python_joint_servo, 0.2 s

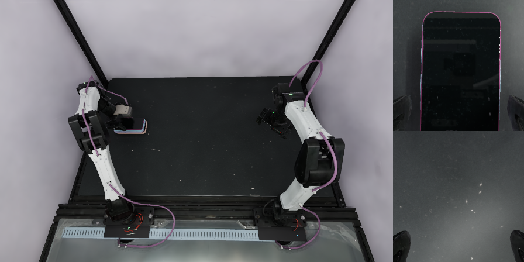R joints 2 98 80 -63 0 37, 346 -296 125, 16 1 -99, -57 -81 -10, 93. L joints 19 139 123 -84 24 112, 431 384 62, -1 -43 -90, -100 1 0, 84. Camera -156 -1 940, 52 3 -86, 1 -100 -3
right.servo_j([0.033, 1.706, 1.394, -1.097, -0.005, 0.645])
right.gripper.move(0.093)
left.servo_j([0.335, 2.423, 2.151, -1.465, 0.417, 1.947])
left.gripper.move(0.084)

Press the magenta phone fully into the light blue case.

left.gripper.move(0.086)
